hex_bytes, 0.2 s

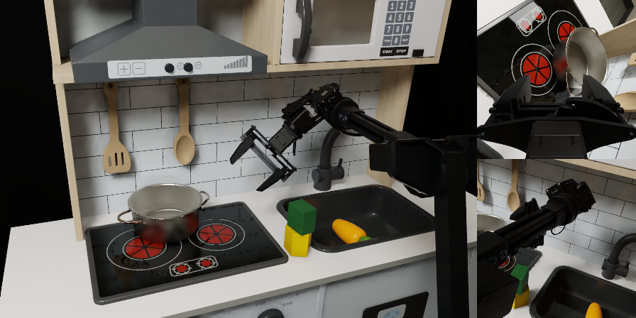R 27 296 638, -70 67 -26, -71 -60 36, 55. Camera 467, 1 39 92, 100 -3 0

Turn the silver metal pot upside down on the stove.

7C484083D80B8F7983000
